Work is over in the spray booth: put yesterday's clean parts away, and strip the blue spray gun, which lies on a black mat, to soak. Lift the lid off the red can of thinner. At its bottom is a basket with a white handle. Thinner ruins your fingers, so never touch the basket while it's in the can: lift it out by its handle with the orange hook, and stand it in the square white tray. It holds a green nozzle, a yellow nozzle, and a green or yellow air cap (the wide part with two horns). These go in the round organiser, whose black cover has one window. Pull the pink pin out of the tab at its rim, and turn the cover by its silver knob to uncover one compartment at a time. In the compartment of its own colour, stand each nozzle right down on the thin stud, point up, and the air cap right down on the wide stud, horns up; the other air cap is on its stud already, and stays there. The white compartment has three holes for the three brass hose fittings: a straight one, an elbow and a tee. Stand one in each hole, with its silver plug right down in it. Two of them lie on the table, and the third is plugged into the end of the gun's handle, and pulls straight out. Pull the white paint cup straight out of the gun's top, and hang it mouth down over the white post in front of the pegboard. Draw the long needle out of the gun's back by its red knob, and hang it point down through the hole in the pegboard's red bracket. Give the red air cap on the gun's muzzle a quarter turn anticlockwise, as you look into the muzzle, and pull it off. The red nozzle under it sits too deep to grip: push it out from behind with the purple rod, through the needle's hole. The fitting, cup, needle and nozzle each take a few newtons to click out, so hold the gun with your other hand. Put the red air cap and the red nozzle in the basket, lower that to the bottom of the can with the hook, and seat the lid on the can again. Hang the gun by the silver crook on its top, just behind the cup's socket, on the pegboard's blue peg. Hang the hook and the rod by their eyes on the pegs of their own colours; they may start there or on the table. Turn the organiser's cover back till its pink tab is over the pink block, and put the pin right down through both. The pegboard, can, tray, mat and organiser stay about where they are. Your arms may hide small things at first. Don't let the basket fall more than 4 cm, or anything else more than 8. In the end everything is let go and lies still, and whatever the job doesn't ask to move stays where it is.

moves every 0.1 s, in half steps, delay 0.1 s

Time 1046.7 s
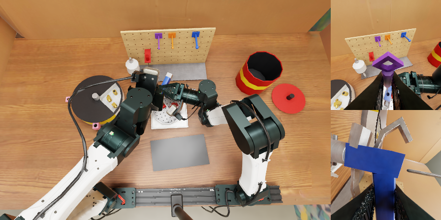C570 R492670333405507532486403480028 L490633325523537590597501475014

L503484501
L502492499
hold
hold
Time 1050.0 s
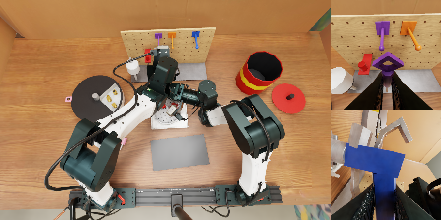C570 R492670333406507532486403480028 L494658359498544590600500502014

L486516512
L485518511
L485518511
L486518508
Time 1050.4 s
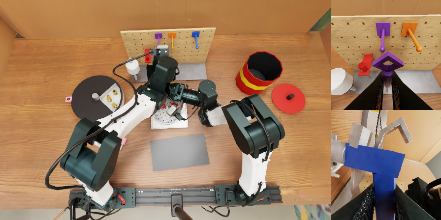C570 R492670333406507532486403480028 L493659360498543590600500502014

L493512504
L498504501
hold
hold
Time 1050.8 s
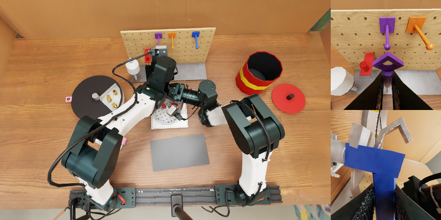C570 R492670333406507532486403480028 L492660361497544590600500504014

L498500505
L500500512
L499500514
L499500514503500501490
L499500514
L501500513
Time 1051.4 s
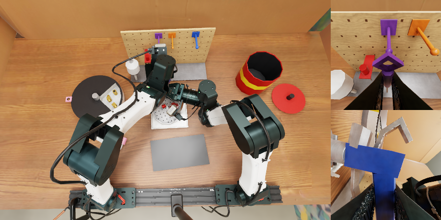C570 R492670333406507532486403480028 L492660363496543590600500505014

L502498508
L502496503
L503498501
hold
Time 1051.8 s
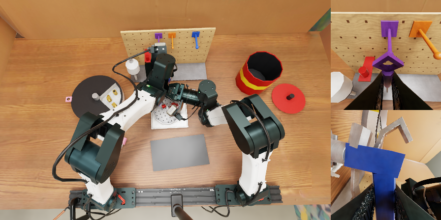C570 R492670333406507532486403480028 L492660364496543590600499505014

hold
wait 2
L504498507
L502498512
L502502512
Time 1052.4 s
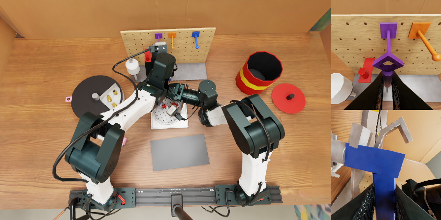C570 R492670333406507532486403480028 L492659365496542591600500505014

L500508512
L501506513
L500504512
L501504506
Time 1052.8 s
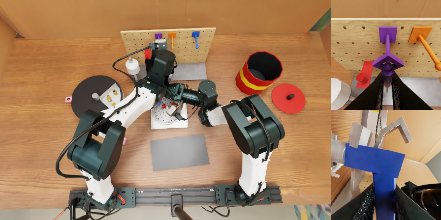C570 R492670333406507532486403480028 L492659368496542591600500505014

L501506502
L500506500
L502506499
L500506500
L502506499
L502504499
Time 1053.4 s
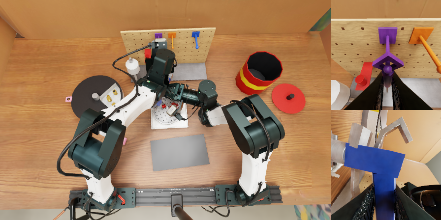C570 R492670333406507532486403480028 L492660368496542590600500504014

hold
hold
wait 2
L500500509
L500500516
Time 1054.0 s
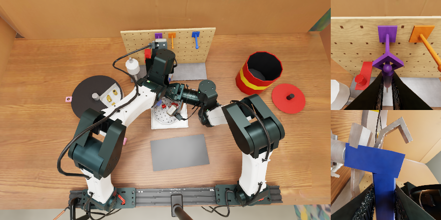C570 R492670333406507532486403480028 L492660368496543590600500504014

L499500519500502500490
L495500516
L496504514
L498508513
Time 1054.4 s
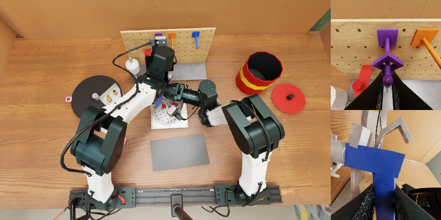C570 R492670333406507532486403480028 L492660371497543590600500504014

L500512512
L500510509
L501502506
L500502504
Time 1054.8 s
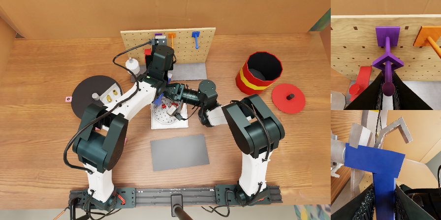C570 R492670333406507532486403480028 L492662373497544590600500504014

hold
hold
hold
hold
hold
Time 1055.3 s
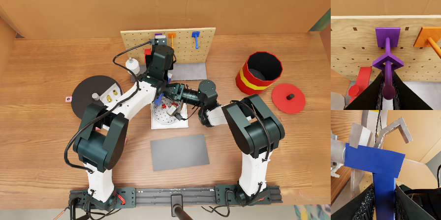C570 R492670333406507532486403480028 L492662373497543590600500504014

hold
hold
L499502498498500501519
L499502498498500501519
L499502498500500500514
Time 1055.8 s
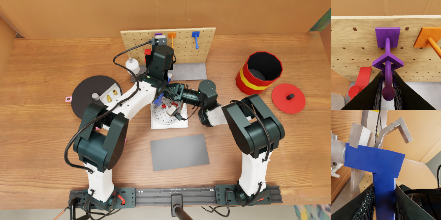C570 R492670333406507532486403480028 L492662373497543590600500503024

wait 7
L497500490
L496498481497500502500
L499490462
L503478443
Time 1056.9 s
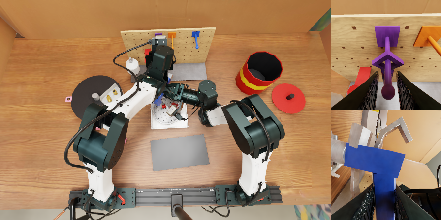C570 R492670333406507532486403480028 L492663373497544590600501503031

L504456429
L506432425507500496500
R499490503 L491444423500500496500
R498478501503502501490 L464468424488498495500
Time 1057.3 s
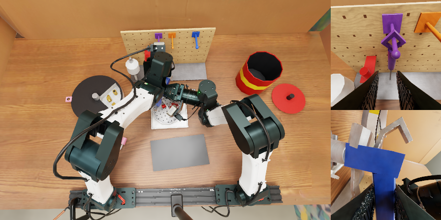C570 R492670333405507531487403480028 L490662364497547588600503503031

R495470498506502503490 L446488432484496495500
R491454496502504508490 L440494437480496493500
R487450493494508515490 L435496440477496492500
R482446489489510518490 L436496439476498490500
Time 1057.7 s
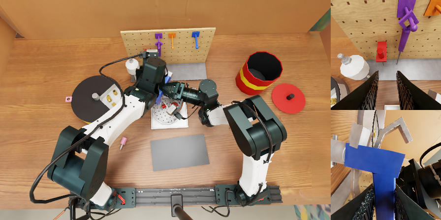C570 R492666334406504533488403478028 L482663353495558582600505503031

R489466488487508514490 L462488457487500489500
R495472491481510515490 L462494457483502491506
R501476493476514518490 L454502450477502492506
R502474492475516521490 L442504445475500491500
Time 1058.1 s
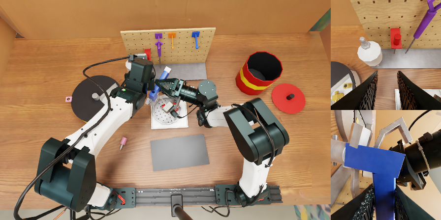C570 R490659334407497537495402480028 L473665346495568573600503504035

R504464495472520527490 L438490455477500492500
R513460502468524534490 L443480463479502491500
R516472505466524533490 L441484469477504492500
R517484506467522530490 L443482477477506492500
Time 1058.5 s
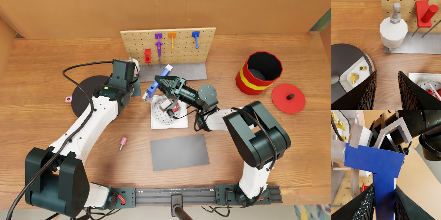C570 R490651334412488546508401489028 L460669338494582557600502507036

R517492506470518524490 L457478485483506494500
R519492505473518525490 L456486488481506495505
R522488506472520527490 L450498484474506494505
R521490504475518525490 L450506489476506495500
